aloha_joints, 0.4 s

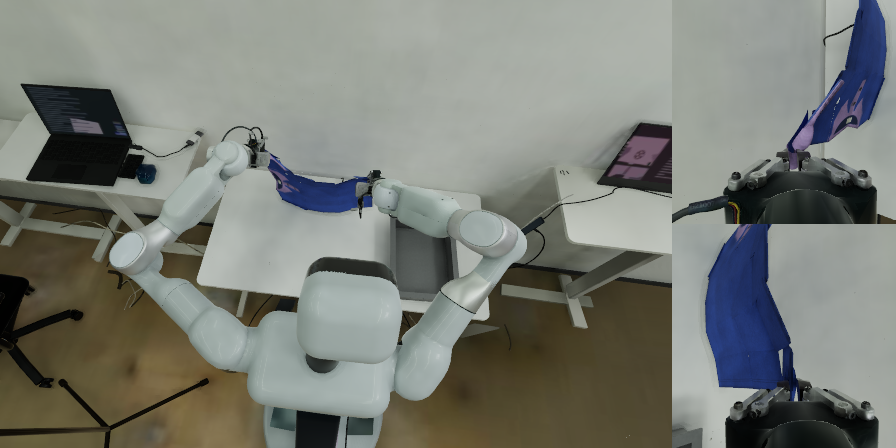R joints 66 65 -113 96 63 -26 -2, 673 -90 351, 69 20 -70, 71 -1 70, 12. L joints -27 -33 46 -90 6 31 59, 690 298 423, 69 -7 -73, -73 0 -69, 10. Camera -128 -29 1466, 47 3 -88, 11 -99 2
[-0.463, -0.569, 0.797, -1.574, 0.098, 0.536, 1.032, 0.11, 1.144, 1.132, -1.965, 1.680, 1.106, -0.448, -0.040, 0.13]

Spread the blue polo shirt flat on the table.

[-0.344, -0.411, 0.763, -1.723, -0.018, 0.457, 0.928, 0.00, 1.139, 1.117, -2.020, 1.848, 1.165, -0.468, 0.138, 0.00]
